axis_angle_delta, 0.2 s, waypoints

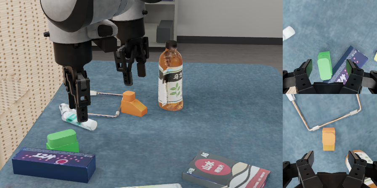R 478 -256 105, -10 2 -99, -34 -94 2, 62. L 560 -11 116, -1 -2 -100, -52 86 -1, 61. Camera 307 754 481, 14 -91 -38, -99 -15 0

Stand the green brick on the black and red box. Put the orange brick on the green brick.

right position: 0.7 -0.1 -0.8; rotation: 0.84 0.03 0.55 0.9; gripper: 6.2
left position: 2.2 0.0 -0.4; rotation: 0.30 -0.05 0.95 5.3
